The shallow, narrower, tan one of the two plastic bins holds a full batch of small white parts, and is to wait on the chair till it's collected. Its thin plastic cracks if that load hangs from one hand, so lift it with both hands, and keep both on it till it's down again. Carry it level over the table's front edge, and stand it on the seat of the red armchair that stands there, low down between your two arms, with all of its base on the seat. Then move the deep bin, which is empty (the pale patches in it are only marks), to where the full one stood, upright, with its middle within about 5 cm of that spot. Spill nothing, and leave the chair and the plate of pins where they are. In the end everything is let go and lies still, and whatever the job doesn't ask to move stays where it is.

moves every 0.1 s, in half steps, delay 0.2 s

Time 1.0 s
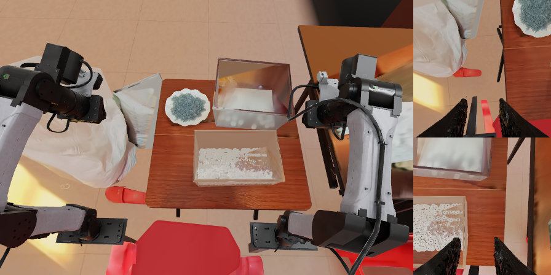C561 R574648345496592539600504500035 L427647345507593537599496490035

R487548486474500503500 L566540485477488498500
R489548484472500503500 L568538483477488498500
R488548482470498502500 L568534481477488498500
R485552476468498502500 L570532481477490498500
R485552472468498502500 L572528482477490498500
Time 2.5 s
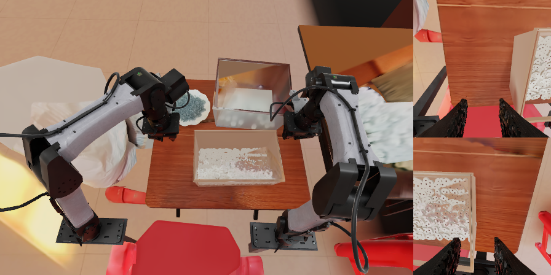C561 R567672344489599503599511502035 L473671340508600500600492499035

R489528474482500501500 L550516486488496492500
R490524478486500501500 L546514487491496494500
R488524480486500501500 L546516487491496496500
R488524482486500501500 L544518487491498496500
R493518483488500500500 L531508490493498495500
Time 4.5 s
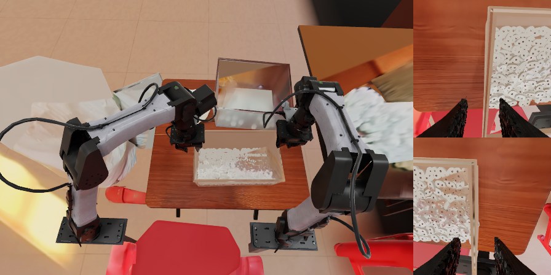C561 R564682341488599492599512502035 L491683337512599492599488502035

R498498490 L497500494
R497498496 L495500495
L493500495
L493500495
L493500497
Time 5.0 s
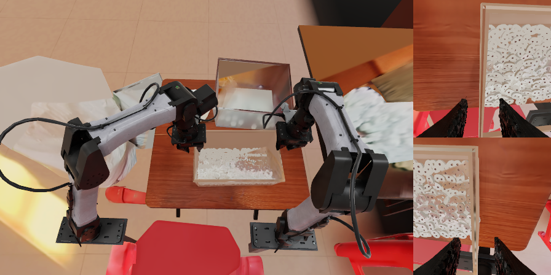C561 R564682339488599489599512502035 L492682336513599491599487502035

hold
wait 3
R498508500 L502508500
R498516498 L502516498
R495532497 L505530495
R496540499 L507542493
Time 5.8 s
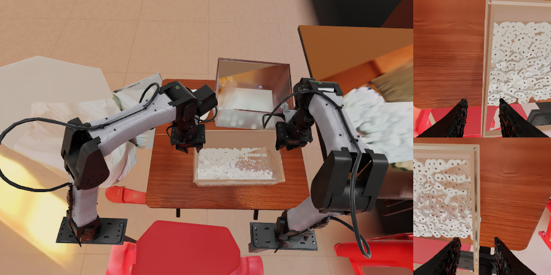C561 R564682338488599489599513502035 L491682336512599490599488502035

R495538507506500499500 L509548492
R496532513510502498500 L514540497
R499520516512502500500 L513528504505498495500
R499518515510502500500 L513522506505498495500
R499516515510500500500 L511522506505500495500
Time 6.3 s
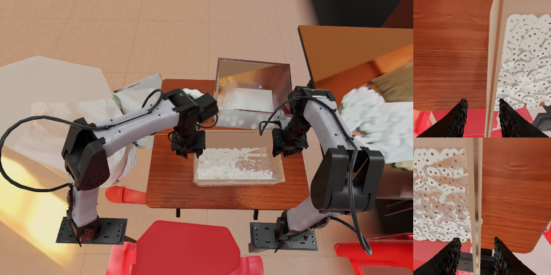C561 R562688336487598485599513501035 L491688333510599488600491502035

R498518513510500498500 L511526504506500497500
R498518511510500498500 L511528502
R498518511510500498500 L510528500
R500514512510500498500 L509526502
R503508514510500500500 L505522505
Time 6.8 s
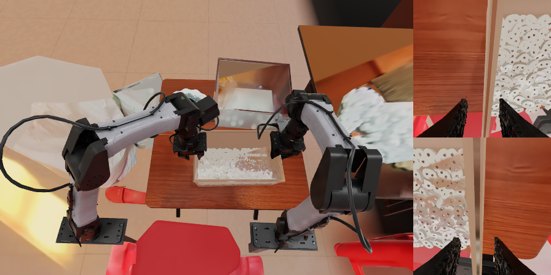C561 R562692335487598485599513501035 L492690333511599489599490502035

R503504514510500500500 L505518507
R503502514508500500500 L503516507
R502502512508500499500 L503516506
R504500511508500499500 L501516506
R504500511508500499500 L501516506
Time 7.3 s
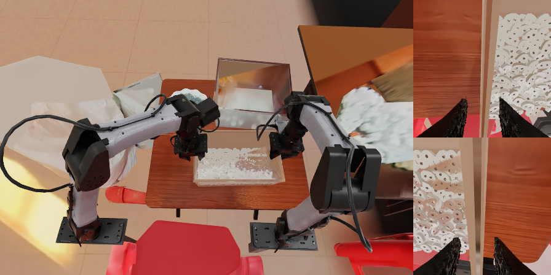C561 R561693336487598486599513501035 L492691333511599489599489502035

R503500507506500499500 L501512504
R503500506 L503506506
R503498504 L503502504
R503496504
R502496502
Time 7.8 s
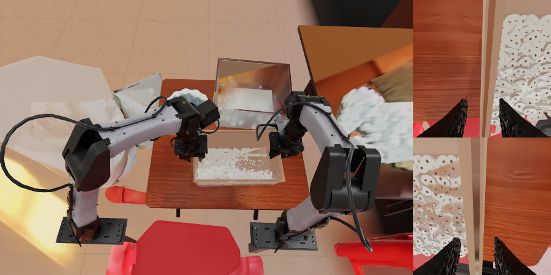C561 R562694337487598488599513501035 L493693333512599490599488502035

R502496500
R502496500
hold
hold
hold
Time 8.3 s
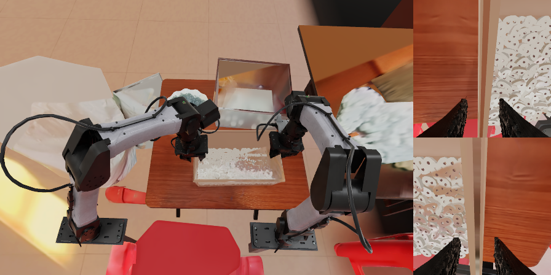C561 R562693337487599489599513501035 L493694333512599490599488502035

hold
R502500500500500500465 L498498498500500500464
R502500500500500500465 L498498498500500500464
R500500500500500500486 L500498500500500500487
hold
hold
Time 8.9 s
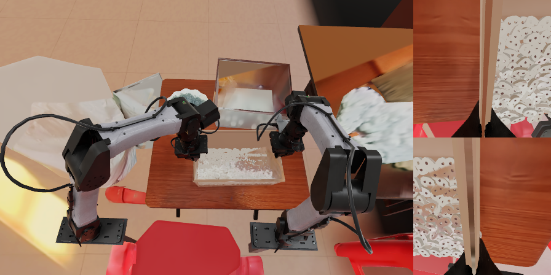C561 R562693337488599489599512501002 L493694333512599491599489502003

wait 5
R498488498 L500486500
R498476498 L500476500499498496498
R495456497 L498454498
R493436495 L495434497
R484424491 L488424492
R479424486 L479422488
R479440484 L479438488
R481454485 L482450489
R486466488 L486460492
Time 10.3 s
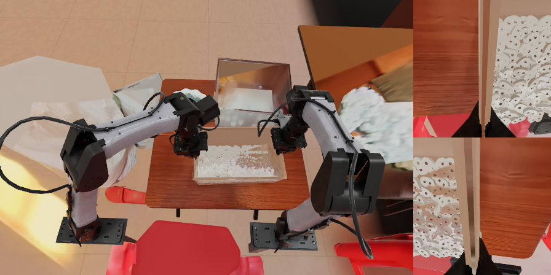C561 R562687337489599490599511502003 L492688333512599491599488502003

R486470490 L489464494
R486470490 L491464494
R488474492 L491468494
R491482494 L495478495
R493492497 L498488498
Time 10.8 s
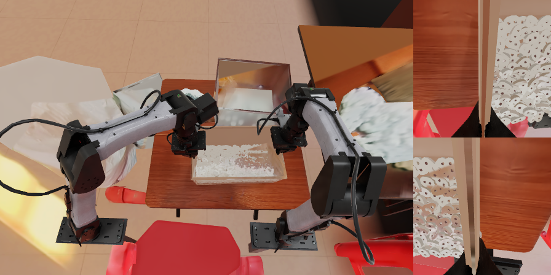C561 R560684336489599489599511502003 L491685332512599491599488502003

L500496502
L503500504
L503500504
L503500504
L503500504
L503500504
L503500504
L503500504
L503500504
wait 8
R491500496 L495500495
R484500489500500498498 L486500488
R462500473 L467500474501500496498
R445502458 L447502459
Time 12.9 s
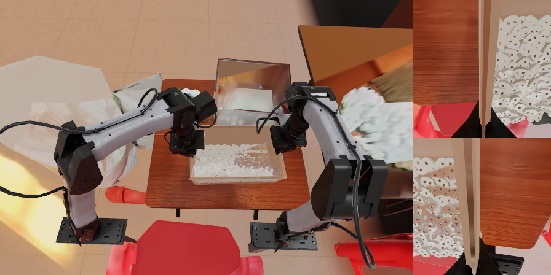C561 R559682335488599489599512502003 L490682331512599490599488502003

R437504445500504498498 L440504450500504498498
R440508440500506498498 L442506450
R442512442500508498498 L442510454500506498498
R440514444499508496498 L441514456500506498498
R442516444501508496498 L443516456500506498498
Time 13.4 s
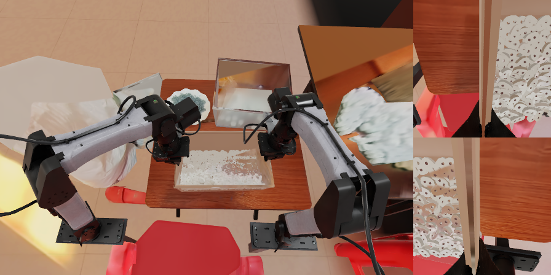C561 R548680327488599490599512502003 L478680323512599491599488502003

R443516446501508496498 L443516458502506498498
R446516443502508498498 L447516455502508498498
R448516443504508497498 L449516455502508498498
R452518438504510497498 L452514452502508498498
R451518436502510498498 L453514448502508500498
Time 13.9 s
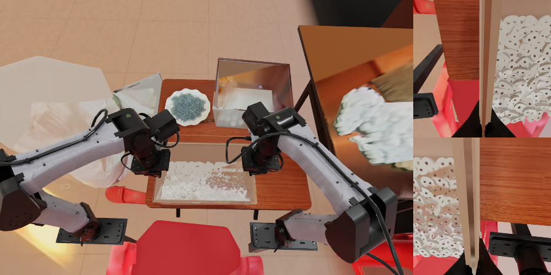C561 R535680315488599490599512498003 L465680313512599490599487498003

R455518433502508498498 L457512443502506500498
R458518431502508498498 L460512440502506500498
R464520427504508497498 L466512437502506500498
R468520427504508497498 L470512437502506500498
R472520428506508497498 L476512437504506499498
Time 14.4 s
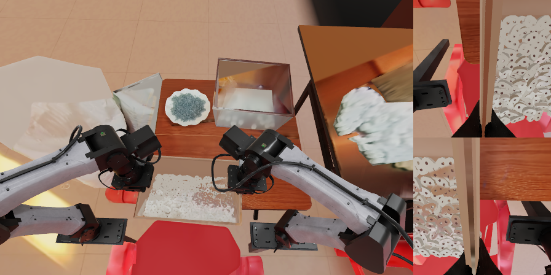C561 R524680299488599490599512494003 L455680301513599489599486494003

R476520429506508497498 L480512439504506499498
R481520430507508497498 L484512438506504499498
R485522432510508498498 L488512439506502501498
R489524433510506498498 L494514438508502500498
R492526434512506498498 L497514440508502500498
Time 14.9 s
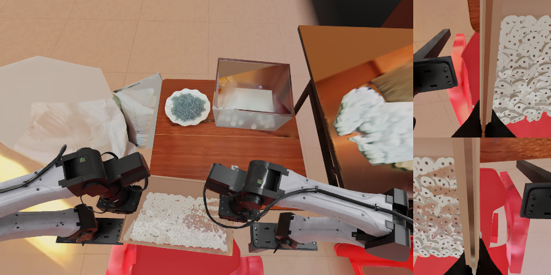C561 R519679281488599488599511489003 L449680285513598486598486490003

R492534438514506497498 L497524443510500500498
R493544442514506497498 L500534449512500500498
R495562452516506497498 L502552457514500499498
R494576460516506499498 L503564465514500499498
R492590477518504499498 L502578479516498499498
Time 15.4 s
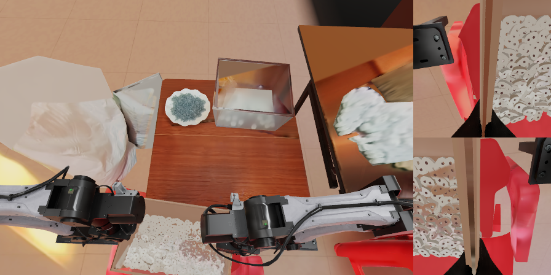C561 R518680262487598486598511486003 L448682269512598484598485487003

R490600490518504499498 L500586490516498499498
R491606504518502499498 L500592502516498499498
R492610512516502501498 L500596510514498499498
R493610518516500501498 L501596514514498499498
R496610519516500501498 L503598516514498499498
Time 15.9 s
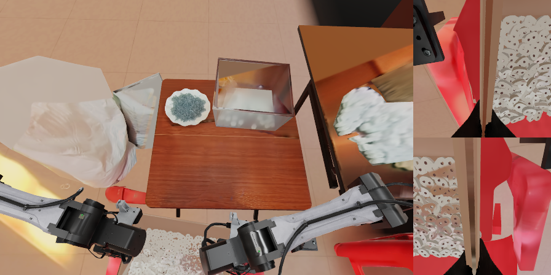C561 R518694254488598487598510485003 L448695262513598485598485486003

R497610519516500501498 L505598515514498499498
R498608521516500501498 L505594515512498498498
R498584521515500501498 L503570516512498498498
R500574520515500503498 L503562516512498498498
R502568522515500501498 L505556513512498498498
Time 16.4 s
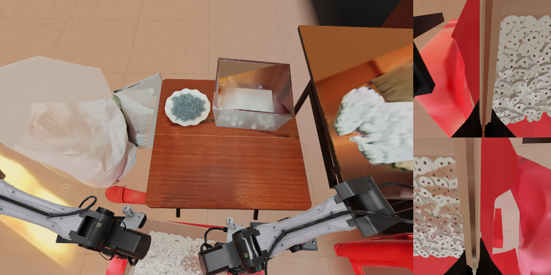C561 R517710254489599488598509485003 L448711262512598485598486485003

R502570522515500501498 L503560516512498498498
R502564522515500501498 L503554516512498498498
R502550522515500501498 L503540514509498496498
R504546522515500501498 L503534514510498498498
R504544522515500503498 L501532514510498498498
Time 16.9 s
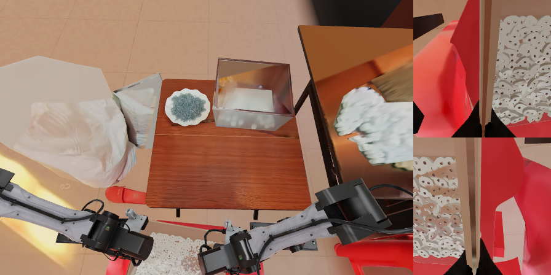C561 R517718254489599488598509485003 L447719262511598486598487485003

R504546522515500503498 L503534514510498498498
R504546522515500503498 L501536514509498496498
R502546522515500503498 L501536514509498496498
R503544524515500503498 L501534516509498496498
R504538524515500503498 L501528514509498496498
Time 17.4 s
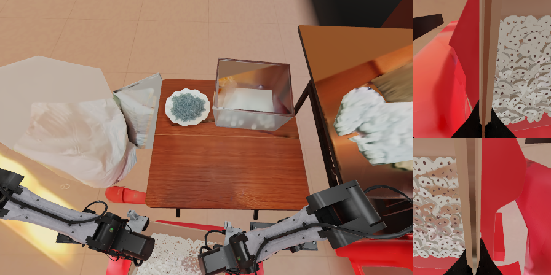C561 R517722254489599488598509485003 L447723262511598486598487485003

R504530524515500503498 L501520514509498496498
R504528524515500501498 L501516514509498496498
R504526524515500501498 L501516514509498496498
R504526524515500501498 L501516516509498496498
R506526523515500501498 L503516516509498496498
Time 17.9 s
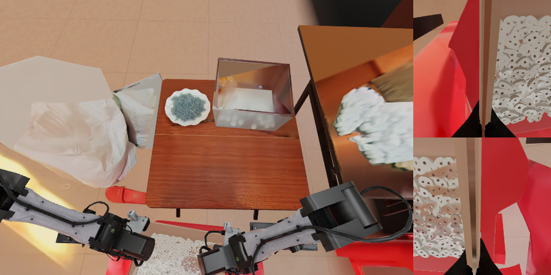C561 R517724254489599488598509484003 L447725262511598486598487485003

R506522523513500502498 L503512514509498496498
R508516521513500502498 L504508511509498496498
R507510517510500500498 L504504509506498497498
R507506513508500499498 L503502506
R508504511
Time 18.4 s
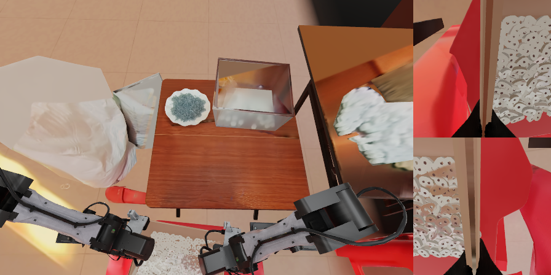C561 R516726255487599491598511485003 L447727263512599489598487485003

R508504509
R508504509
R508504509504500499524 L502500502502498500524
R508504509504500499524 L502500502502498500524
R503502507504498499517 L500500500500502500516
R490496502 L485502495497508507500
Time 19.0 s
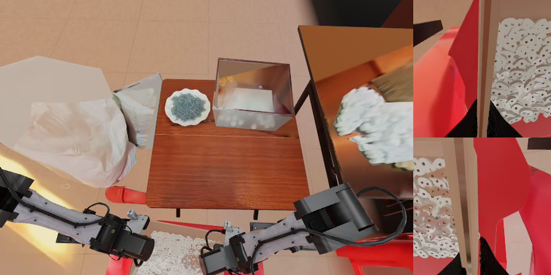C561 R518727256488599492598510485016 L449727264515599491598484487017

R486494501 L480502494498510509500
R487492498 L481502496498508509500
R487482498 L483496495497508507500
R489472498 L483492495497508507500
R494446499 L481476497497506507500
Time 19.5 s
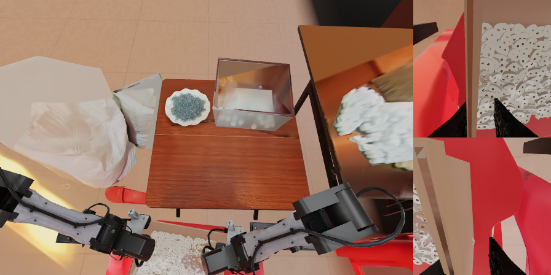C561 R519728257490599494598509485025 L450726264517598492598483488025

R498422502 L480462500498504509500
R503408507 L480442502498504509500
R514408518502494498500 L478430502498504509500
R523420536505488493500 L473424507498502511500
R526428552506482491500 L472422512498502511500
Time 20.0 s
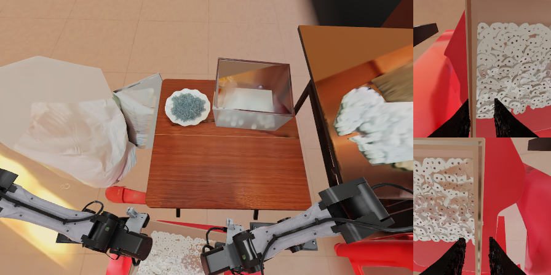C561 R517716256485599492598514485025 L449720265518598492597481486025

R527438566506474491500 L471426520498502513500
R524444571504468491500 L464432525499504515500
R520450574503460493500 L463436531499506516500
R517454570501454494500 L466436535499508515500
R515454566501450496500 L471440540496508513500
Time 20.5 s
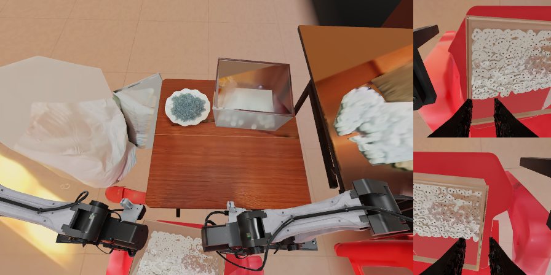C561 R519704268489599496599511492025 L449706269519598492597480489025

R512452563499446496500 L473442542496510511500
R510454563500444498500 L477444539496512509500
R510456565499442496500 L480446532496516509500
R512460565499440496500 L481462518494516509500
R510460565499440496500 L483474505494514509500
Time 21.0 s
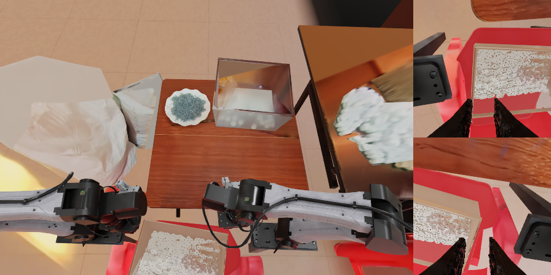C561 R521696285493600498599507514025 L448694280518598495598482492025

R511460567501438496500 L482488493491512508500
R512462571502438498500 L488490488491510506500
R514462575504438497500 L490490490493506503500
R517464576506440497500 L494490489493504503500
R515464579506440497500 L494490489493502503500
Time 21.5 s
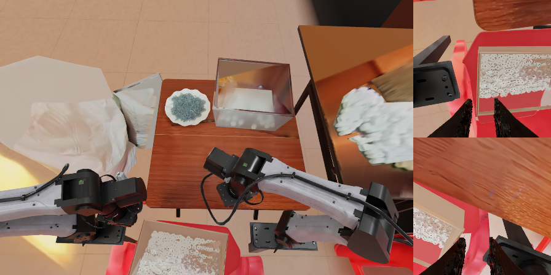C561 R523689300497600498590503542025 L447691283514599494598485487025

R515464579507440497500 L494490491492502501500
R518466582507440497500 L497492493
R519466580507440497500 L495496495
R520468582505442495500 L497498494
R520468582506442497500
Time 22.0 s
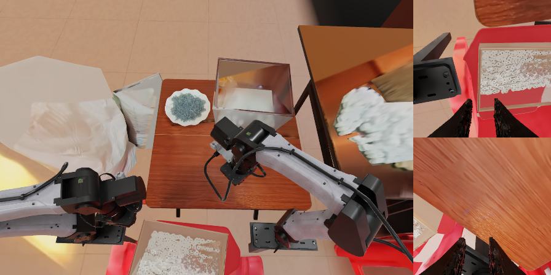C561 R526684316500600501573499568025 L446690282514599491598485486025

R520470584506444497500
R522470581507446497500
R524472581507448497500
R524472583506450497500
R526474585506452497500
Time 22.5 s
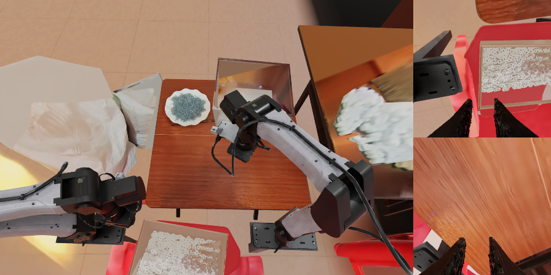C561 R530679332502600505550494586025 L446690281513599490598486486025

R524474585506454499500
R526478581504456499500
R526480583504460499500
R526486583504464499500
R523492579504466499500
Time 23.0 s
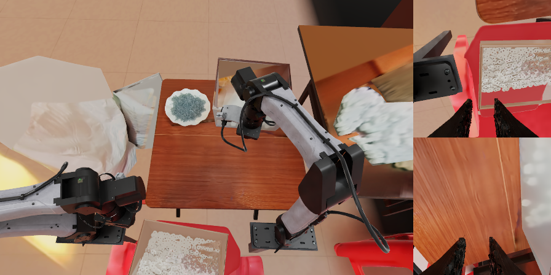C561 R535674349503600509527490596025 L446690281513599490598486486025

R517494556502474500500
R516496550502482502500
R515498544500488502500
R515498546500492502500
R514500542501494504500
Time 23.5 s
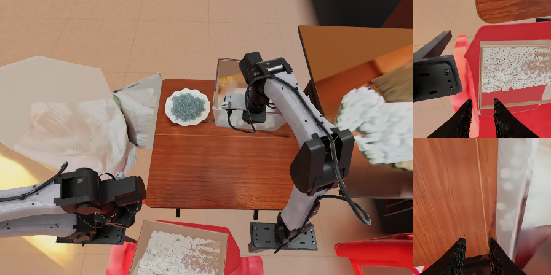C561 R539674362503599511512488599025 L446690281513599490598486486025

R509500527501494504500
R508498523
R506498523
R505498528
R507502525
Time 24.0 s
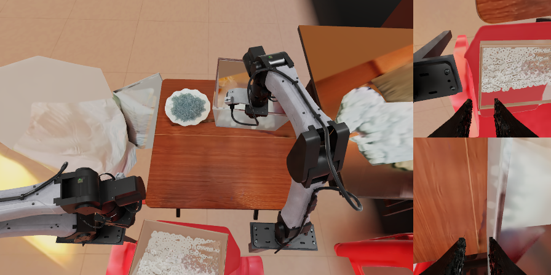C561 R541674368503599512509488599025 L446690281513599490598486486025

R506502523
R506500523
R504498520
R503498516
R502498510
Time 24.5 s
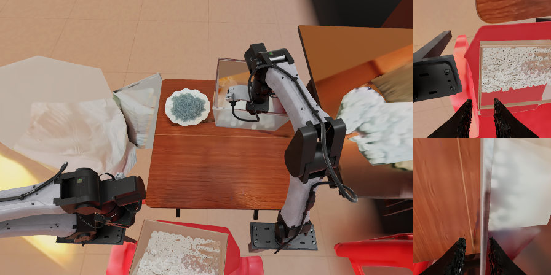C561 R542675371503599512509488599025 L446690281513599490598486486025

R501498508
R501498508
R501498508
R501500508
R497500505
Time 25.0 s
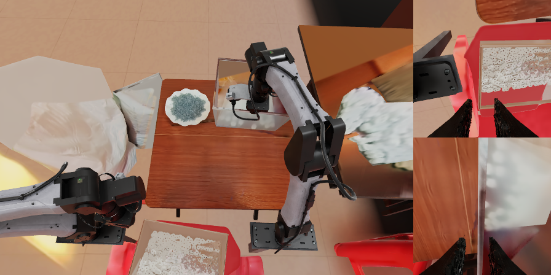C561 R543675372503599512509488599025 L446690281513599490598486486025

R494500501
R492500500
R494500499
R496500499
hold
